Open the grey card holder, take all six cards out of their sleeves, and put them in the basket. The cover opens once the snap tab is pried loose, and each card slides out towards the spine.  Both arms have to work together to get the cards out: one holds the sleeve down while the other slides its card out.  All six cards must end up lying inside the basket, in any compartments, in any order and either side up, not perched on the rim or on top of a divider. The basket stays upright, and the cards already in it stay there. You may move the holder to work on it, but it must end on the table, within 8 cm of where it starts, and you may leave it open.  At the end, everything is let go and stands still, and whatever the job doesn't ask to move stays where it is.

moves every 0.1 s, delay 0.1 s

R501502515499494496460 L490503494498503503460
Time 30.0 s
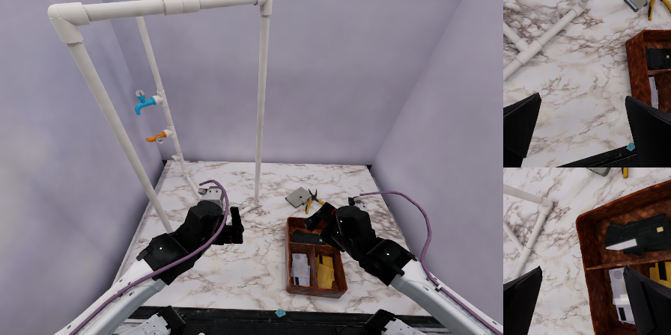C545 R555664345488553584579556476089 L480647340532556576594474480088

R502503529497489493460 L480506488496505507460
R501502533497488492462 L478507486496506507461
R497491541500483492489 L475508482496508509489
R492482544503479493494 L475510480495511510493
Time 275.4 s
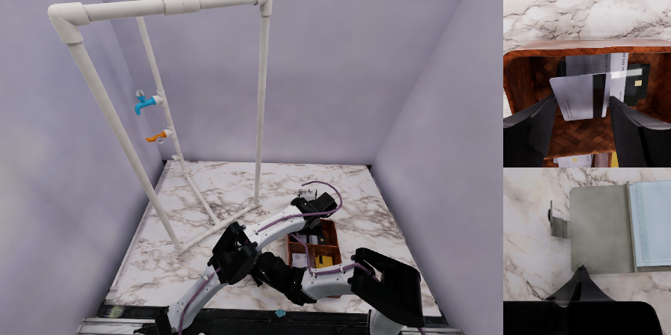C545 R496708327430548552562504579000 L550692361517588545599486490053

R495490504502501503500 L512508506503499497500
R496492504 L512508506503499497500
R497493503 L512508506503499497500
R498494503 L511508505502499497500
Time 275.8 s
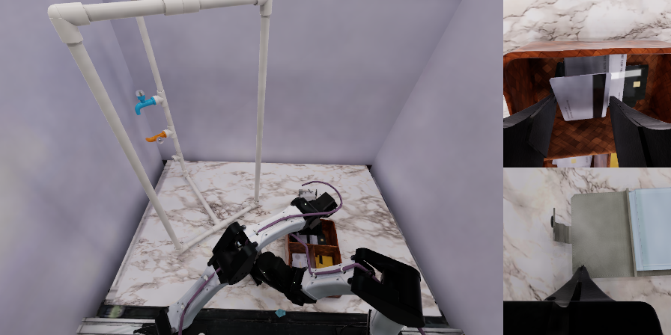C545 R495706327429546553562505579000 L551692361517587545598486490053

R499496502 L508506503
R500497501 L505501502
R500498500 L503496502
L501495501
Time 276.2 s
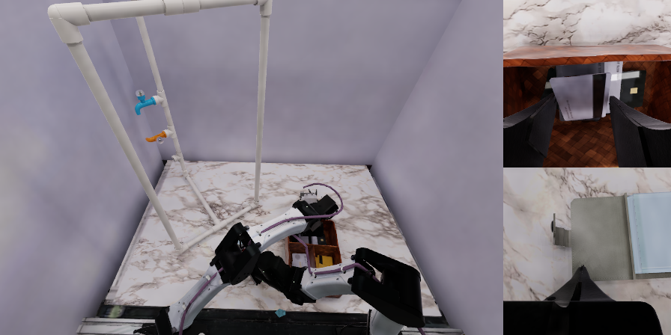C545 R494706328429546554562504578000 L553695362518587546598485490053

L500496500
L500496500
L500496500
L500496500
L500497500
L500496500
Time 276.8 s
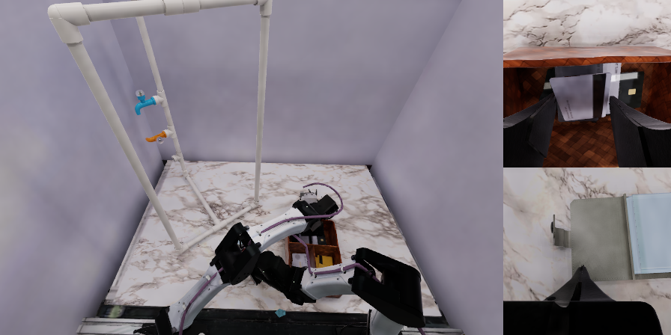C545 R494705328429545554562504578000 L553695362519586547598484490053

L500497500
L500497500
L499498500
hold
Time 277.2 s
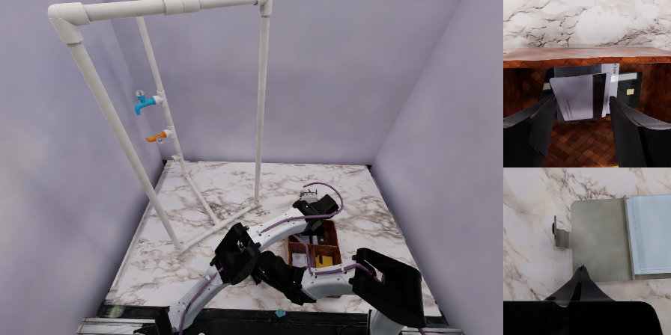C545 R494705328429545554562504578000 L554694362519586547598483490053

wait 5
L499499499500500501514
L499499500500500501509
L499499500500500500507
hold
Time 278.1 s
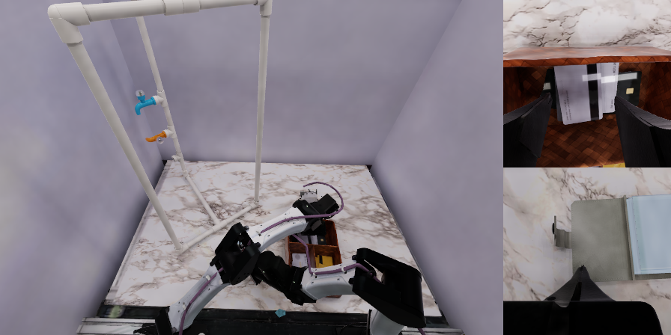C545 R494705328429545554562504578000 L554693362519586547598483490063

L499503499
L499503499
L499503499
L499503499
L499503499
L496488497
L493474495
L492469495
L484458496500499499460
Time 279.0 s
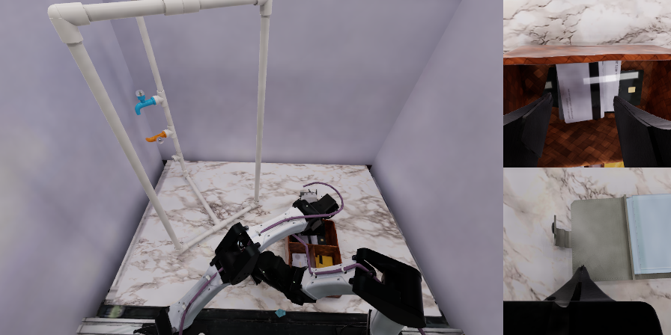C545 R494705328429545554562504578000 L552693361517587546598485491062

L478448498500497497460
L478450499500497496460
R498501501500502500500 L468459499498495496476
R496502502500504500500 L458474501495492498480
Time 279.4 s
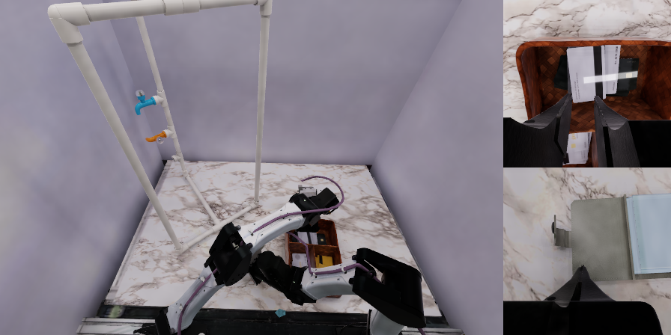C545 R494705328429545554562504578000 L549681360519586547598483491014

R494503503500506500500 L449487501492491499492
R496505503499506499500 L463491501493493498500
R500513503498505499500 L467494499491489496500
R504521502497504497500 L470495499489485494500
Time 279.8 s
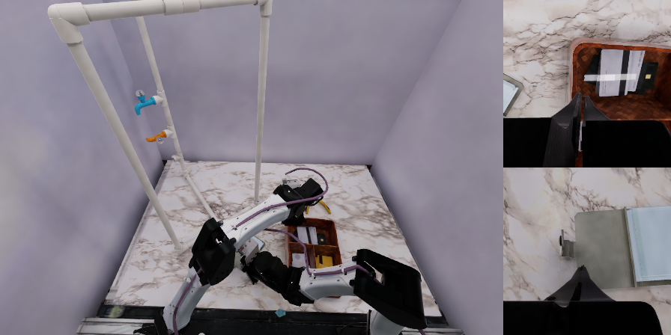C545 R491702328429542557564504577000 L535677362514588546599484500000

R505524501497503497500 L465500498486481493500
R504523501498503498500 L461501498484478493500
R503519501498502499500 L459501499483476492500
R503518501 L461500497483476492500
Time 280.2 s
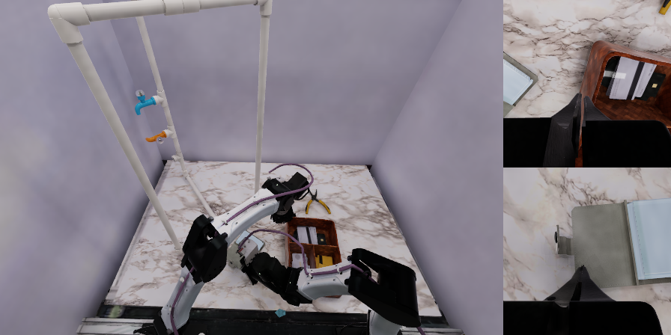C545 R492705329431545557565503576000 L525677363510591540596481519000

R502515501 L465503494482476492500
R502513501 L468506493482476492500
R503513501 L471508492482476492500
R503512500 L471509491482475492500
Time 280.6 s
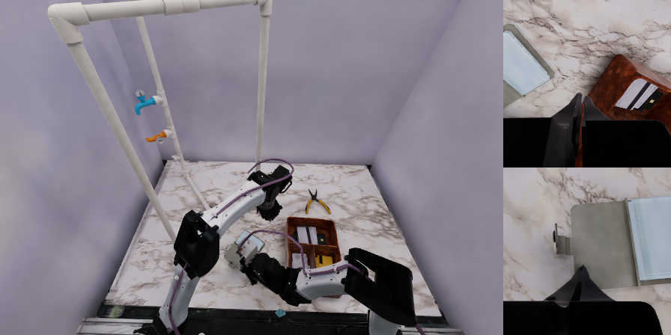C545 R492706329431545557565503576000 L514679365507595530588480544000

R503512500 L472508491482475491500
R503512500 L472507492482475491500
R504512500 L474508492483476491500
R505509500 L477511491483477492500
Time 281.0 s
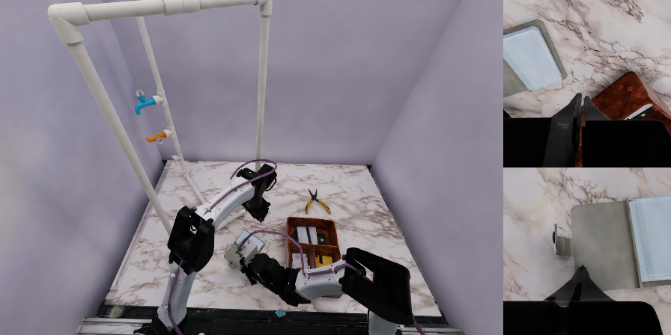C545 R491707329431545557565504575000 L504683365506598518573483566000

R505505500 L487523488487484493500
R504504500 L498531486490490495500
R504504500 L506534487494495495500
R504503500 L510524494498497495500
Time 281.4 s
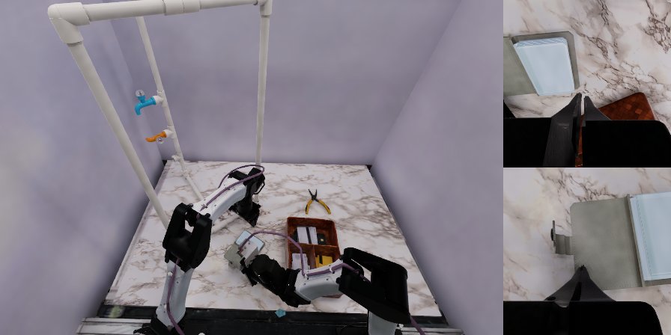C545 R492708329431544557566505575000 L497691362504600508562491578000

R503503500 L512520498500498494500
R503503500 L512517499500499495500
R503503500 L511517497499499495500
R503503499 L510515496498500496500
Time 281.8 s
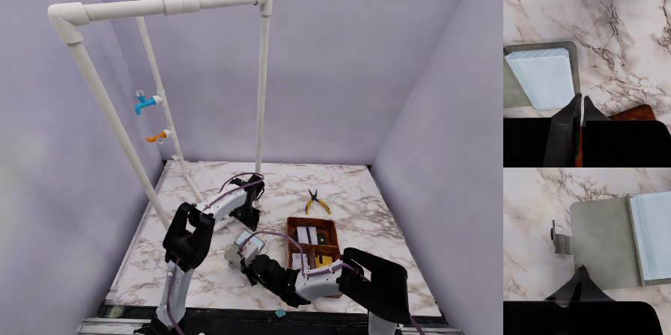C545 R492708329431544557566505575000 L498698362506599509560490579000

R502503499 L509515495498500496500
R502503499 L508512495497500497500
R502503499 L507514494496500497500
R502503499 L507514494496500498500
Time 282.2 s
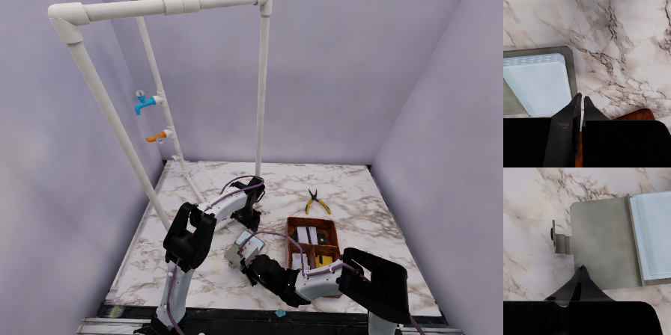C545 R492708329431544557566505575000 L499700362507599510560487579000

R502503499 L506516493496500498500
R502503500 L505519492495500498500
R502503500 L505517492495499498500
R502503499 L504514493495499498500
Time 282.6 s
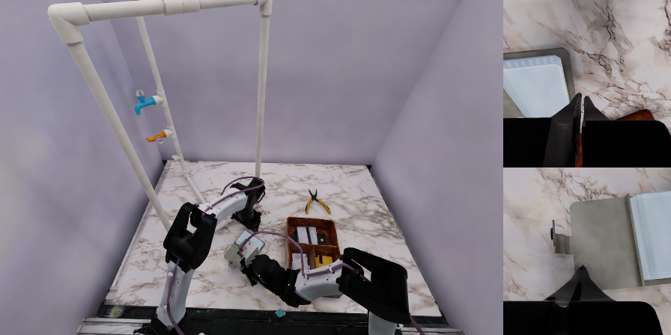C545 R492708329431544557566505575000 L500702362508599511560486579000

R502503499 L504513493495499499500
R502502499 L504512492494500499500
R502502500 L503512492494500499500
R502502500 L504512492494500499500
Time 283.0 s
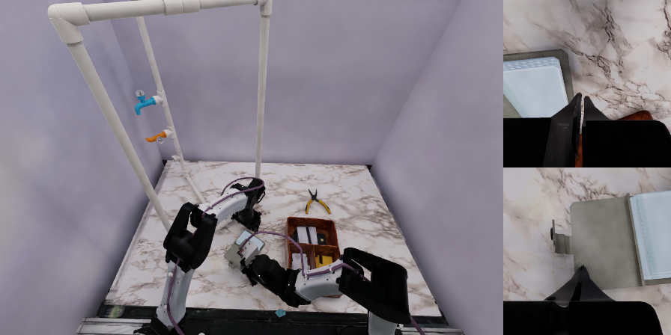C545 R492708329431544557566505575000 L500702362508599512560485579000

R502502499 L503511492495500499500
R502502499 L502508494496500499500
R502502499 L501504496
R502502499 L500501498
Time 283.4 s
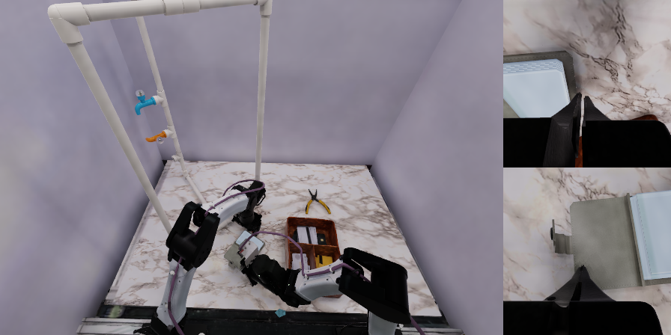C545 R492708329431544557566505575000 L501705361509599508560488579000

R501502499
R501502499
R502502500
R502502500
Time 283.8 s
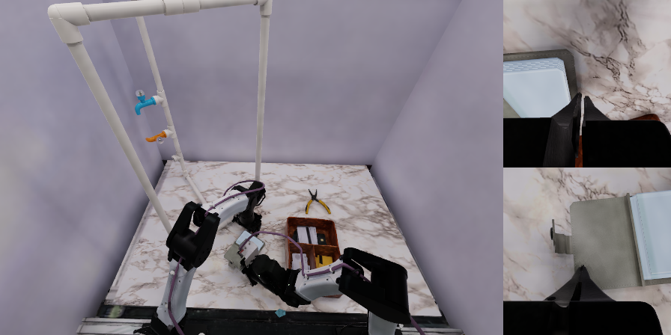C545 R492708329431544557566505575000 L501705360510599507560489580000

R502502500
R501502499
R501502499
R501502499
R501502500
R501502500
R506510497498500496500 L497499492498501501500
R511519494497500492500 L494499484496501501500
R511519494497500493500 L493499479494502501500
R511518495497500493500 L495495479494502501500
R512518496497500493500 L496489481495503501500
R512518496497500493500 L495485481495502501500
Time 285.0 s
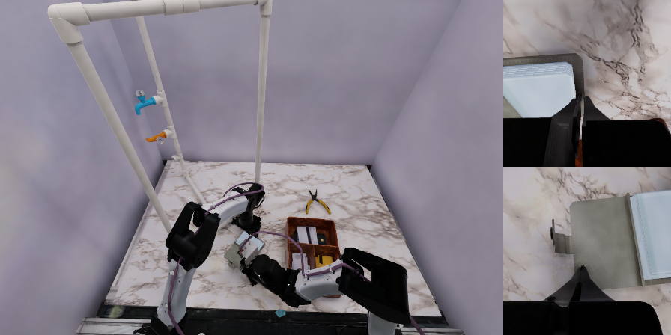C545 R492708329431544557566505575000 L500707359509599506559490580000

R511518495497500493500 L494480480496502500500
R511518495497500493500 L493476479498502500500
R511518495497500493500 L491474476496502501500
R511518495497500493500 L488476473493502504500
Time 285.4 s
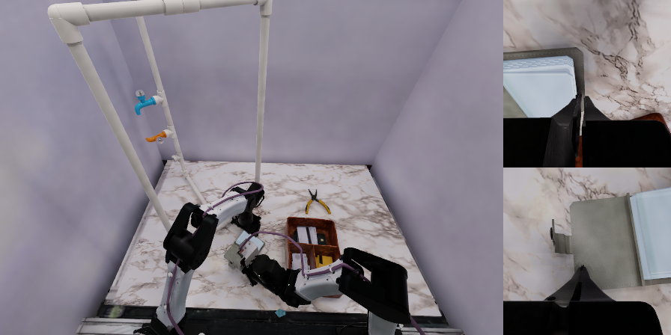C545 R492708329431544557566505575000 L500704358510599508559488580000

R511518495497500493500 L487477475493502504500
R511518495497500493500 L487477477495501503500
R506505498499500496500 L485473476497501503500
R501493501501500500500 L483470476498501502500
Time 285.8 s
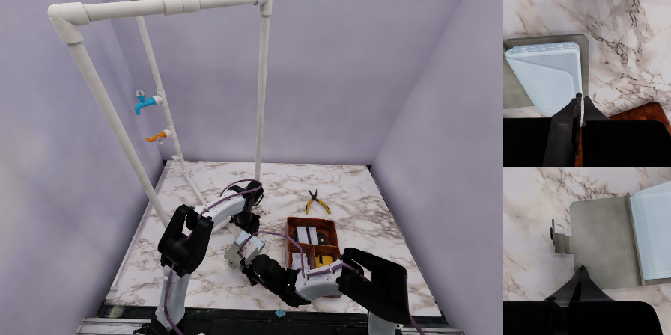C545 R492708329431544557566505575000 L499700357510599508559487580000

R502484500 L481476472498501502500
R502475500501501501500 L480482471498501502500
R501472500 L480489472498501502500
R498468501502500504500 L479492475
